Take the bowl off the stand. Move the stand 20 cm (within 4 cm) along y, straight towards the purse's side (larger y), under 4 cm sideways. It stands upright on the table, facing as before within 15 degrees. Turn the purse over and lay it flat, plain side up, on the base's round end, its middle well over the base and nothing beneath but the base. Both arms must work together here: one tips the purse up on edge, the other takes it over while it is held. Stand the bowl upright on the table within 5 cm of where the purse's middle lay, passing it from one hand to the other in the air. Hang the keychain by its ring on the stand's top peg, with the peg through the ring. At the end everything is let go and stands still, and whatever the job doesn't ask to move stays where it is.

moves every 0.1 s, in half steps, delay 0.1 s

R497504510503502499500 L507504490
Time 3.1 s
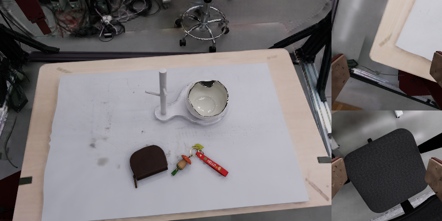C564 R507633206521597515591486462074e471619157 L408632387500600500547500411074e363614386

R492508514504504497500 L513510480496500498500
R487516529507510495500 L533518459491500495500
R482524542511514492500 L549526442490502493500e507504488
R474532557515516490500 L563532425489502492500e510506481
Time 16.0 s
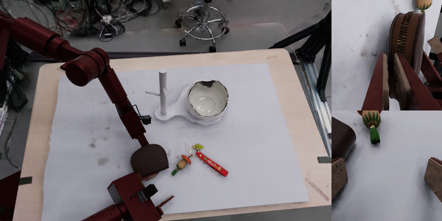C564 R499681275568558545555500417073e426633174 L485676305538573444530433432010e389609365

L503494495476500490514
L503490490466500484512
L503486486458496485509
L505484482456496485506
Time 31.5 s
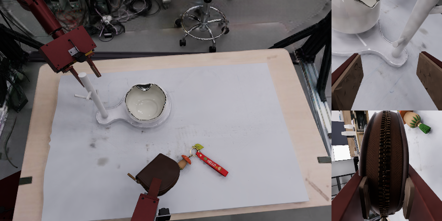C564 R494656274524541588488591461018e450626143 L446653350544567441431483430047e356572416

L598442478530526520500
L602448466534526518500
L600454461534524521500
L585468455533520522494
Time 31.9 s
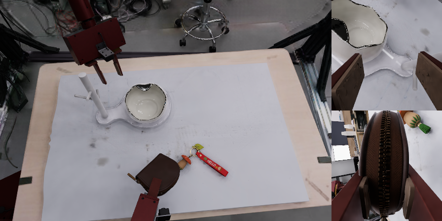C564 R494656274524541588488591461018e450626143 L467642344522585452422486440047e390551405

L568482450532516521494
L525516452525508518494
L490546451519500515495
L482544470515498510500e532494449
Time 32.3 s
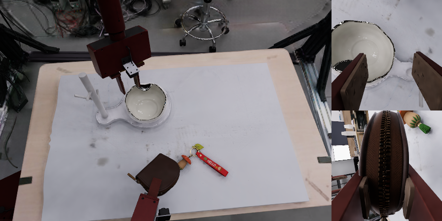C564 R494656274524541588488591461018e450626143 L474644333507594467420485442038e410543386

L487530482510498507500e521494466
L493514496505498503500
L499504502
L502502505
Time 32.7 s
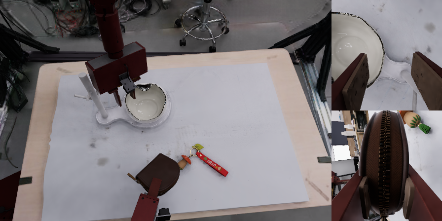C564 R494656274524541588488591461018e450626143 L472648329504595470420484442037e414543380

L500502504
L500502504
L501502507
L500500504
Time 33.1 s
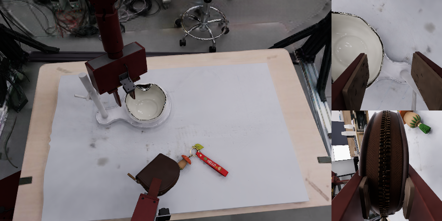C564 R494656274524541588488591461018e450626143 L472648330504595470421485441037e414543380

hold
hold
hold
L500514500
L503526499
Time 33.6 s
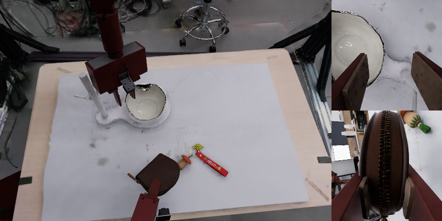C564 R494656274524541588488591461018e450626143 L472648330504595470421485441037e414545380

L504544497
L502560496499498502500
L500558496499498502491
L499550493500500500491
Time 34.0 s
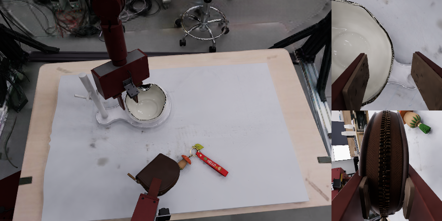C564 R494656274524541588488591461018e450626143 L473659331504596471421485440032e415551378

L500540496500500500494
L500532496
L499516497500500500472
L499504497500500500473
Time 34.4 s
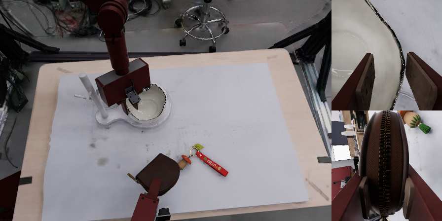C564 R494656274524541588488591461018e450626143 L473666329504595470421485440006e415557376

L500500500500500500494
L500500500500500500494
L500500500500500500494
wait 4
L502486501
L504474500
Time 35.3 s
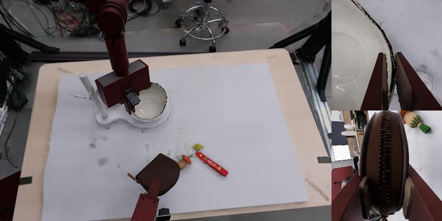C564 R494656274524541588488591461018e450626143 L473665329504595471421485440006e415556375

L504468484502502505494
L502464467502504510495
L489476435503510515495
L478488414505514521495
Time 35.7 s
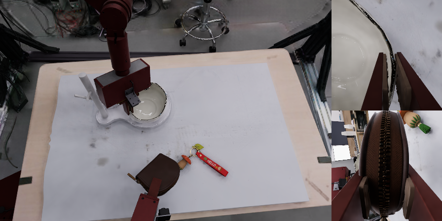C564 R494656274524541588488591461018e450626143 L473660325498596472421481441006e417554371

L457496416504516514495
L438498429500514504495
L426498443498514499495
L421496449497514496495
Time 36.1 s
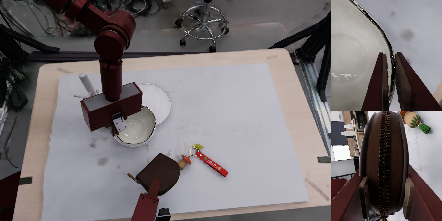C564 R494656274524541588488591461018e450626144 L460659306487596474416476451005e421550361

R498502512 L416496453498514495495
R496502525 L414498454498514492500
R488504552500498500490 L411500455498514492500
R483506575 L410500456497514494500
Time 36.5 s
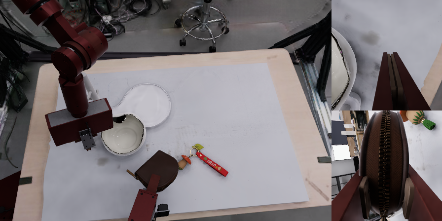C564 R493657279524541588489591461018e449627147 L441658296489596473411479459000e421543362

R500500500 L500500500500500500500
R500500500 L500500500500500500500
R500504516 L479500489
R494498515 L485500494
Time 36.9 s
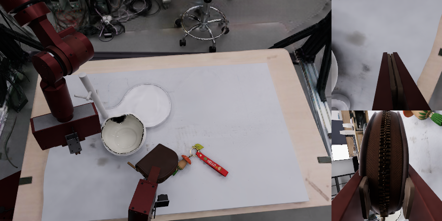C564 R491658284523541588489591460018e449628151 L436658293489596473410479462000e421541362

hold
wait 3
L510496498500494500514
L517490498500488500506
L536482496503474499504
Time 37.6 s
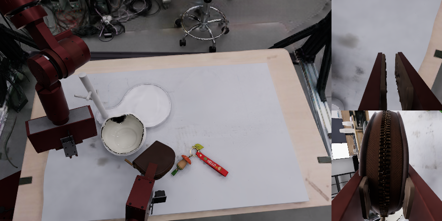C564 R492658284523541588489591460018e449629153 L438658294490596473411479459005e421539360

L555474495505462498505
L564472503505460498513e502450458
L565474510504458497510e501448455
L561482526506458497513
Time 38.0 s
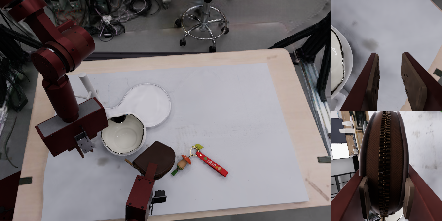C564 R492658284523541588489591460018e449629153 L450652294499597474428482433021e421532355

L553490537505462498511
L536496530503474499507
L521498520503484499500e499480477
L509500509501494498500e499482477
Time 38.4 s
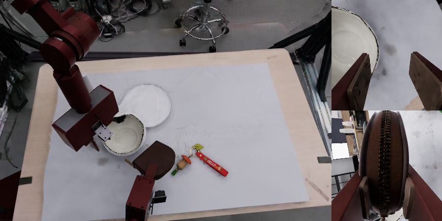C564 R492658284523541588489591460018e449629153 L459651301506597478444485419035e421528352

hold
hold
hold
hold
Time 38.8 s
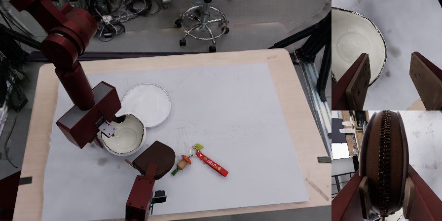C564 R492658284523541588489591460018e449629153 L460651301507597478444485418035e421527350

L500512500
L498524499
L494544499501502503500
L494560499e510540473
L495558497500502500494e509536471
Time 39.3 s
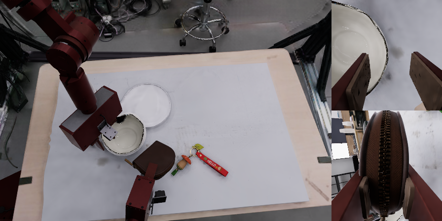C564 R492658284523541588489591460018e449629153 L459659301505597478443485419035e422532349

L498550495500500500493
L500540496500500500494
L499532497
L501516498500500500472
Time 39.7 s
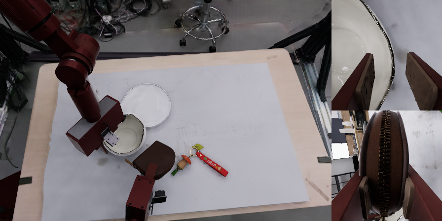C564 R492658284523541588489591460018e449629153 L459668300506597478443485419026e423538345

L498504499500500500473
L500500500500500500494
L500500500500500500494
L498500499500500500494
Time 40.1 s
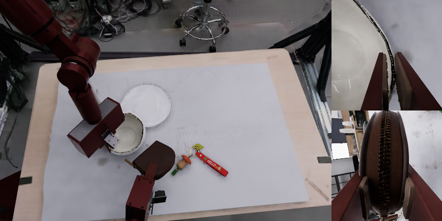C564 R492658284523541588489591460018e449629153 L459669300506597478443485419006e424539345

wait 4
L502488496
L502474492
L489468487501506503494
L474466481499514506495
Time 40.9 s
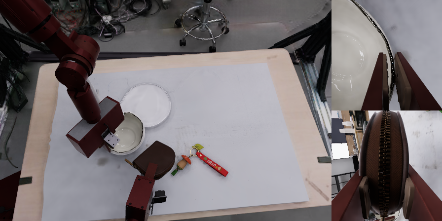C564 R492658284523541588489591460018e449629153 L459666299505597478442485420005e423537345

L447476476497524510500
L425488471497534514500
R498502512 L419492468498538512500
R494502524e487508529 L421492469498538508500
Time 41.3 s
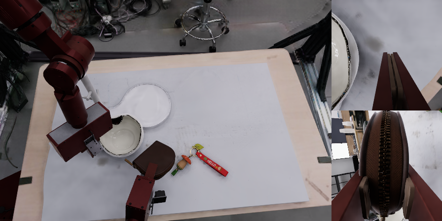C564 R492658285523541588489591460018e448629153 L444661292491597477427478435000e423534344

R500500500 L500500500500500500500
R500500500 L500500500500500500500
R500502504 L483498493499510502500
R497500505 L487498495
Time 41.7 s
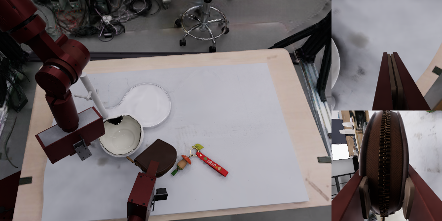C564 R492658286524541588489591461018e448629155 L440660290488597477422476442000e423533343

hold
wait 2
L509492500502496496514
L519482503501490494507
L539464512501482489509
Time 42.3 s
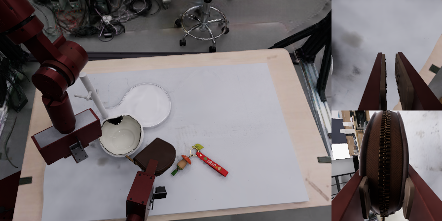C564 R492658286524541588489591461018e447630156 L441659291490597478424478439007e422530343

L555452516502474488510
L561466530502474488517
L559484543502476488514
L544494537500482491509
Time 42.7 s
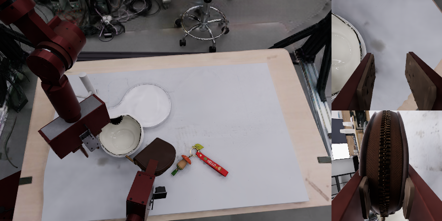C564 R492658286524541588489591461018e447630156 L452652295502598478433485427028e421524344

L529498527501488494506
L513500514500494496500e499494497
L504500502
hold
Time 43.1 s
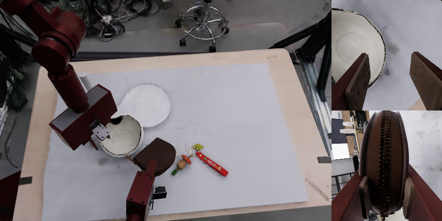C564 R492658286524541588489591461018e447630156 L457652300508597478438488422035e421523346

hold
hold
L499512502
L499524502
L500544500
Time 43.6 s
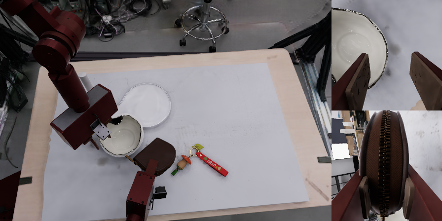C564 R492658286524541588489591461018e447630156 L457654301508597479439488422035e421525345

L498560499501500503500
L496558498501500503493
L499550497499500502493
L500540496500500500495
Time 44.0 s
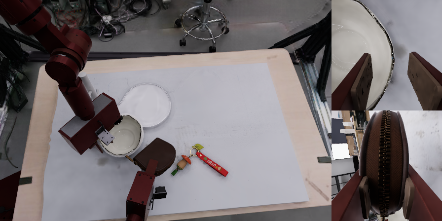C564 R492658286524541588489591461018e447630156 L457665300507597479439487422029e423534344

L499532497
L499516497500500500472
L498504499500500500473
L500500500500500500494
